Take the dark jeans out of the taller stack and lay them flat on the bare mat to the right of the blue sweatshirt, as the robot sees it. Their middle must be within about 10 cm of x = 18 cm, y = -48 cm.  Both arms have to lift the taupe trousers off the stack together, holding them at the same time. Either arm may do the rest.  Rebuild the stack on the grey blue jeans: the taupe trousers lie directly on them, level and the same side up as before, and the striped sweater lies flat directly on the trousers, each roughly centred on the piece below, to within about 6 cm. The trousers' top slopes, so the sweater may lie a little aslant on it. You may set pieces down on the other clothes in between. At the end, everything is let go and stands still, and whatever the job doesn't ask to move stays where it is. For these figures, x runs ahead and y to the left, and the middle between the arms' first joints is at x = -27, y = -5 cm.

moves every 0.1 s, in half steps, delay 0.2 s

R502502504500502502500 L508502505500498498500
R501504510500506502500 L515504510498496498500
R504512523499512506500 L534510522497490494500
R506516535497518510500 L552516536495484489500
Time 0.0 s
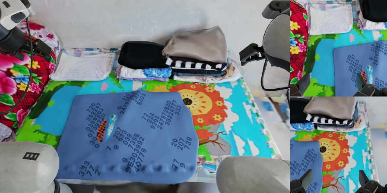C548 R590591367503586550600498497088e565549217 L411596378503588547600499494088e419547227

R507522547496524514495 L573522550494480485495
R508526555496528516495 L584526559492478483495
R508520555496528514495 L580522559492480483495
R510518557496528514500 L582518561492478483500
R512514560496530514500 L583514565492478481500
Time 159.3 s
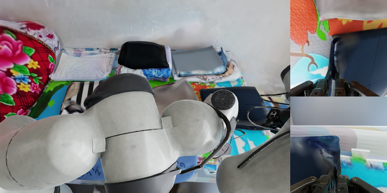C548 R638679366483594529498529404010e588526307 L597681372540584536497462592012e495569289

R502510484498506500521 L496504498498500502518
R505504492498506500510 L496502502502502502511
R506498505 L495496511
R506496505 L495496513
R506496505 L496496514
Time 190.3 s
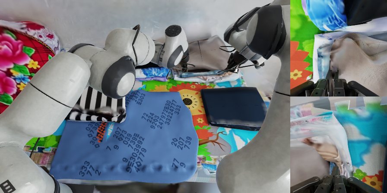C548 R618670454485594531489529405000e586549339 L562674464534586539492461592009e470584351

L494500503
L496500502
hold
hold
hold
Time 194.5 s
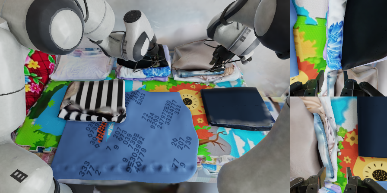C548 R587652439483594529491528404044e575531320 L517652450532586541488461591041e444542338

R452482457 L432478458500506498506
R445484452 L425478454500506498505
R433484448 L412480454
R428484444 L406480454
R426484444498502496500 L408482454
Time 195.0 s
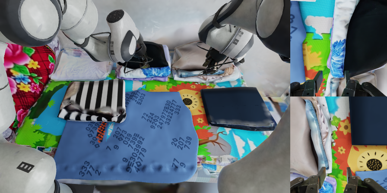C548 R577652434483594528491527404044e573528315 L503650446533586540488462592046e436536334

R424486441498502496505 L410484454
R422488441498502496505 L412486454
R424490443 L416488457
R424492443 L416490459
R422494443 L416490459504504500500e486474448
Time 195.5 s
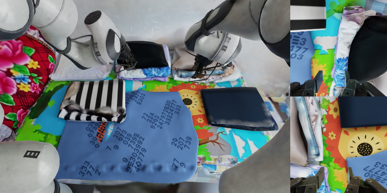C548 R562652426483595527492526404049e570526309 L485649440533586539488463592046e427531328

R422494443498502496500 L418492461e492474447
R446492456 L445490466
R446490456 L449488466
R442492456 L446488464
R429494450 L432490462502506498500
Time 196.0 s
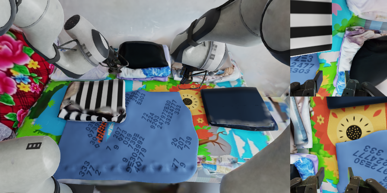C548 R546654418483595525492525403049e567525305 L469650435533585541487462591046e423527322

R444492458 L447488468
R440490457 L445488468
R440490455500502498500 L445488468
R431492452 L435490465502506498500
R446490460 L453488471502506498500
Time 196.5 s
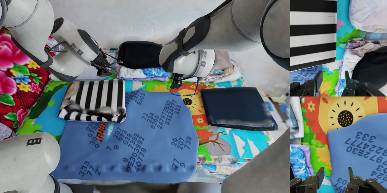C548 R534655412483595525493524403049e565524303 L456651431533585541486462591046e422525318

R442490460 L449488470
R440492457 L445488470502506498500
R429492452 L433488467502506498500
R446492460 L449488472504506498500
R442492460502502500500 L447486472504504498500
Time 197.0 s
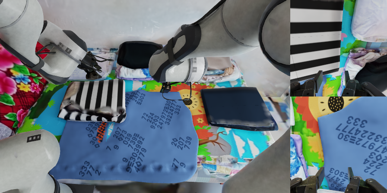C548 R521656406483596524493523403049e563524302 L444653427533586540486463592046e421524314

R440494459 L447488470504506498500
R430494456 L437490467504506498500
R448494464 L452488475504506498500
R442498463500502498500 L455490469506504499500
R440504463 L458494461506506499500
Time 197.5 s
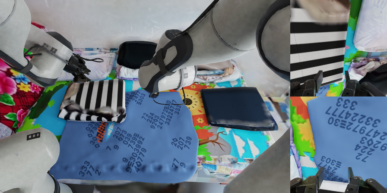C548 R508657399483596524493523403049e561524301 L431654423533586539486463592046e420523311

R430508460 L453498453506506499500
R418514457 L452502440504506498500
R414520456 L455504435506504499500
R416524463 L461506433506504499500
R415528469500502500500 L472510425506506499500
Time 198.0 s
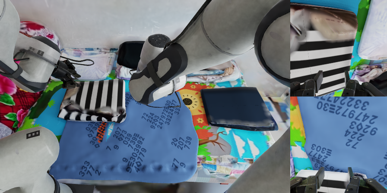C548 R496658391483596523494522403049e558524300 L420657415533586539486464592046e420522308

R414530473 L479512419506506499500
R412530476 L483514416506506499500
R414530481500502500500 L485514416508504499500
R421528483 L488510422508504499500
R431524490 L491506435508504499500
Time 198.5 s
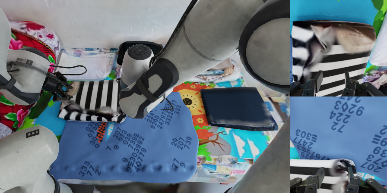C548 R481662382483596522494521403049e553526302 L413663401534586538485465592046e421521304

R448518498 L495498453508504499500
R457514503 L498494466510504499500
R465512504 L499492474510504499500
R467510504 L499492476510504499500
R469510505 L498492480510504499500
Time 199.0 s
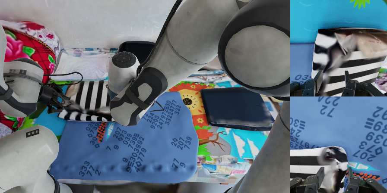C548 R471666377483596521494520402049e548528305 L410667389534586538485465592046e422521300

R471510505 L498490484510504499500
R477508508e472510499 L499488490510504501500
R479508508502502498500e472510497 L501488490510504501500
R477508506 L501488490510504501500
R472508501 L499488488510504501500
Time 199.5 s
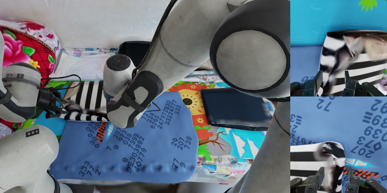C548 R468667376483596522494521402049e545529305 L410669385534586538485465593046e422521299

R477506504 L499486494510504501500
R483506508 L500484498510504499500
R489504511 L502482504510504499500
R491504511 L503482506510504499500
R491504509 L503482506510504501500
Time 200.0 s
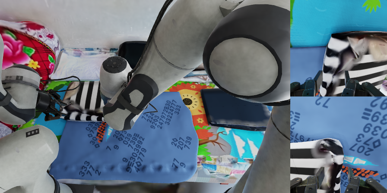C548 R466668375484596522495521402049e543530305 L409670382534586538485465593046e423521299

R489502509 L503482506510504501500
R489504507 L502484504508504501500
R492504503 L502488500506502501500
R496502502 L502494498
hold
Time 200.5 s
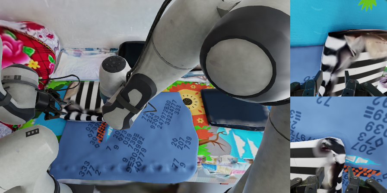C548 R465668376484596522495522403049e542530305 L409668383535585540486462591046e424520298

hold
R504498498
R504498498
R504498496
R504498496
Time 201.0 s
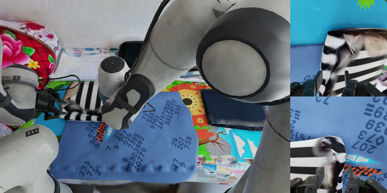C548 R464668377484596522494522403049e541531305 L410668383535584541487461591046e425520296

R504498496
R504498496
R504498496
R504498496
R502502498 L498506502
R502504498 L498510502
R500516498 L498520502
R500526498 L496532502
R498540498502500500500 L494546501500500502500
R496550500e455524503 L492558499
R492554503506498503500e447528502 L492564501
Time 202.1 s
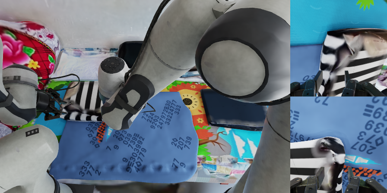C548 R465670376485596522493521402049e541531306 L410668383535583543485460590046e424520297

R488552503506498503500 L493560505
R487546505506494503500 L493554511
R491532507506494503500 L492542515
R495524511506496503500 L491536513498500502500
R495520513506496503500 L491534513
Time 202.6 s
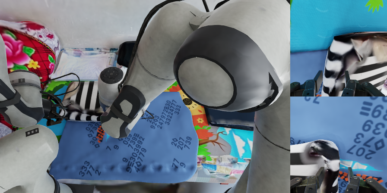C548 R464677375485596523492522403049e534535306 L409675381534584543486459590046e419521304

R491520511504496502500 L491534509
R489522509504496502500e470518497 L491534509
R489522509504496502500e470518497 L491532509
R489522511506496503500 L491532509
R489518511506494503460 L491528509498500502460
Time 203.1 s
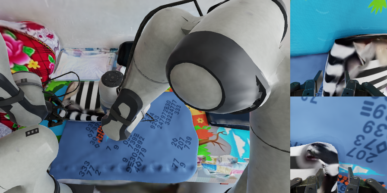C548 R464680375485596523492522403049e532536306 L409679382534584543486459590046e416522308

R491514513506494503460 L491524507498500502460
R495514513504494502460 L491522507498502502460
R496520504502494500469 L491520507498502502470
R498524498500494498482 L491518507498500502485
R500524498500496498487 L491518507498500502495
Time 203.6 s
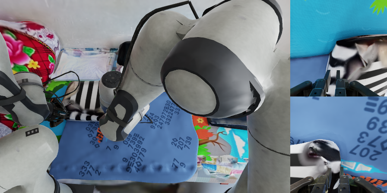C548 R463680377484595525491524403016e530537305 L409680382533584544486459590010e414523310

R500524498500496498487 L493518505
R500524498500496498487 L496514504
R500524498 L498508502
R500524498
R500522498 L498496504
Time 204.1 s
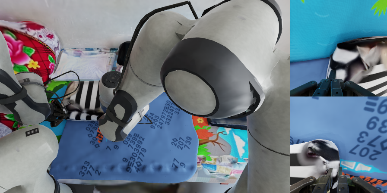C548 R463680377484595525491524403013e530537305 L408682383533584542486460591000e412524313

R500522498 L500494504
R500522498 L500494504
R500522498 L500494504
R500522498 L500494504
R500522498 L500494504
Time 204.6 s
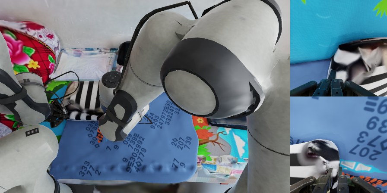C548 R463680377484595525491524403013e530537305 L408683382533584542486460591000e411524313

R500522498 L500494504
R500522498 L502494504
R500522498 L502494502
R500522498 L502496502
R500522498 L502496502
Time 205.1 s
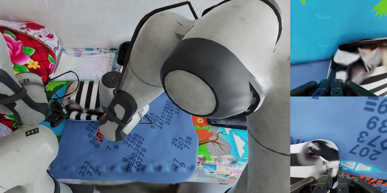C548 R463680377484595525491524403013e530537305 L408683383533584542486460591000e411524313

R500522498 L502496502
R500522498 L502496502
R500522498 L502496502
R500522498 L502496500
R500522498 L502496500
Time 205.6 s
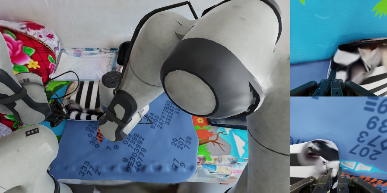C548 R463680377484595525491524403013e530537305 L408683383533584542486460591000e411524313

R500522498 L502496500
R500522498 L502492500500500500514
R500522498 L502490498500500500505
R500522498 L504482496500500500517
R500524496500494496490 L505476494500500500505
R500524496500494496490 L509474493500500500524
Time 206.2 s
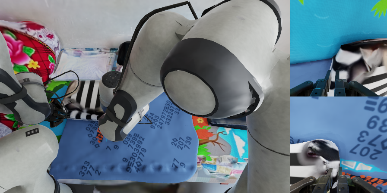C548 R463680377483595525490524403013e530537305 L408682383533584543486459590009e412524313

R501524494500494496490 L513474489500500500514
R503524494500494496490 L519482488500500502522
R501524494500494496490 L522494482500498504510
R501524494500494496490 L521512476498498504511
R503524494500494498490 L515526469
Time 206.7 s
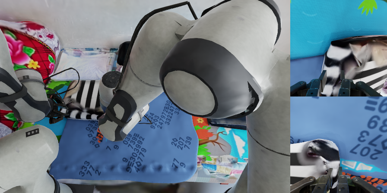C548 R463680377483595526491524403013e530537305 L408678387532583546487455589035e414523310

R501522494500494498490 L508530465493500505500
R503522494500494498490 L504534464492500503500
R503522494500494498490 L504540464492502503500
R503522494500494498490 L506546464490502503500
R503522494 L506548464490502501500
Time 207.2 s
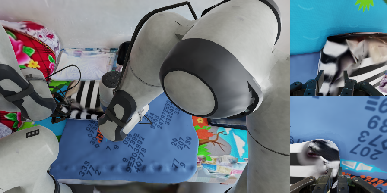C548 R463680377483595526491524403013e530537305 L410677388530581550486452587041e415523310

R503522494 L506548466488502501500
R503522494 L505546470488502501500
R503522494 L503542472490502501460
R503522494 L501538476490502501460
R503522494 L500534478490502501460
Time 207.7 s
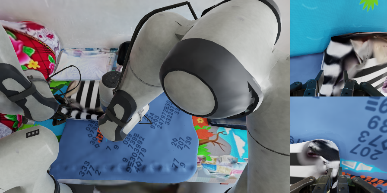C548 R463680377483595526491524403013e530537305 L411680387530582550486452587041e414523312

R503522494 L498532480490500501475
R503524492498496496490 L498526478490500499485e486506517
R503524492498496496490 L498526478490500499486
R503524492498496496490 L498526478490500499486
R503524492498496496490 L498526478490500499486
